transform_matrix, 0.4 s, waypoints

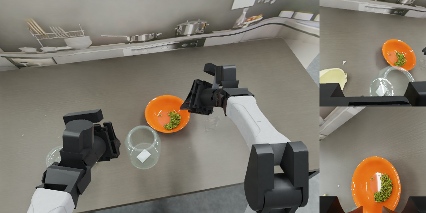R 450 -171 134, 60 43 -67, -6 -82 -57, 34. L 335 88 177, 75 -31 -58, -19 -95 26, 37. Camera -1 2 824, 57 -10 -82, -17 -99 0
right matrix: 0.794 -0.062 0.605 0.450 -0.389 -0.816 0.427 -0.171 0.467 -0.574 -0.672 0.134; gripper: 0.034
left matrix: 0.632 -0.194 0.750 0.335 0.079 -0.947 -0.311 0.088 0.771 0.256 -0.584 0.177; gripper: 0.037

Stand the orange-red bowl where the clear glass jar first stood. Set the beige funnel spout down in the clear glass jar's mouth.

right matrix: 0.846 0.012 0.533 0.488 -0.313 -0.799 0.514 -0.219 0.432 -0.602 -0.672 0.122
left matrix: 0.575 -0.272 0.771 0.332 -0.121 -0.961 -0.249 0.111 0.809 0.050 -0.586 0.173
